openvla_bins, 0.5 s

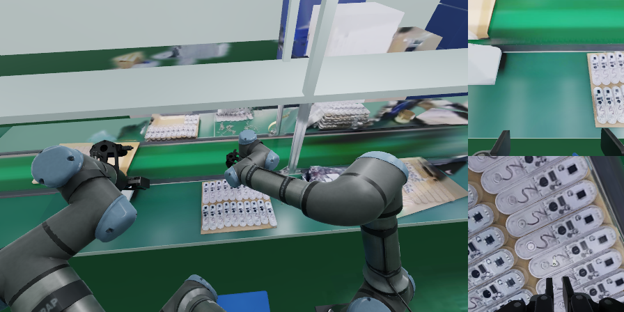R 62 139 1094, 2 71 71, 36 -67 65, 13. L -327 102 673, -4 28 96, 100 -7 6, 88. Camera 966, -3 -71 -71

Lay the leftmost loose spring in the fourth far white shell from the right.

done
